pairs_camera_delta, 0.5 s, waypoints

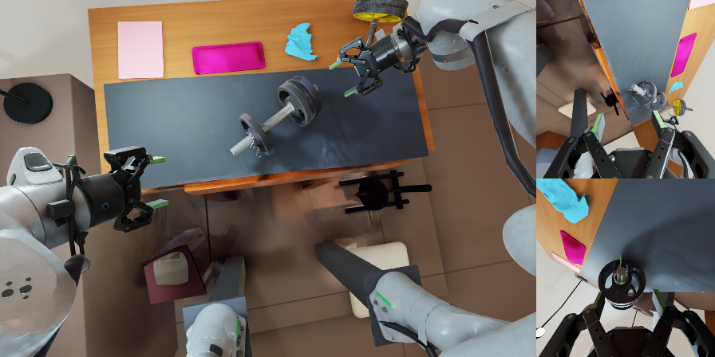R 213 -296 652, -69 24 69, 62 69 38, 87. L -226 4 455, 31 -22 93, 6 -97 -25, 88. Camera 737, 7 -8 -99

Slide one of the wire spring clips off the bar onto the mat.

R: position x=-45 y=-14 z=+53 rotation rx=-4.3 ry=-4.4 rz=+2.9 | L: position x=+34 y=-28 z=+64 rotation rx=-3.2 ry=+10.1 rz=-16.1
